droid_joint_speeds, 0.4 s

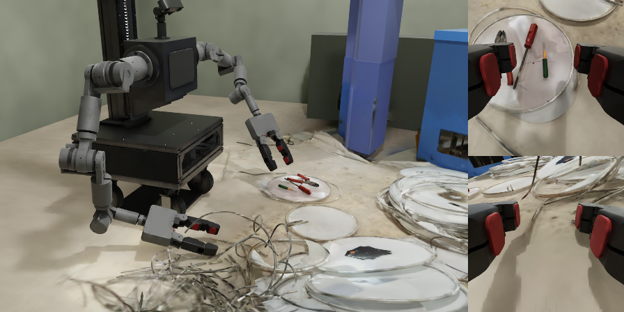R joints 97 -61 -28 44 -85 -81 -4, 353 -289 40, 89 34 -30, 30 -94 -19, 106. L joints -93 -19 162 -123 22 36 -76, 467 360 146, 55 -28 -79, -49 -87 -3, 106. Camera 941 -1677 952, -32 88 -34, 94 34 0

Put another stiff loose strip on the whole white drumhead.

[-0.04, -0.01, 0.00, 0.08, -0.01, -0.01, -0.08, 0.00, 0.00, 0.00, 0.00, 0.00, 0.00, 0.00, 0.00, 0.00]
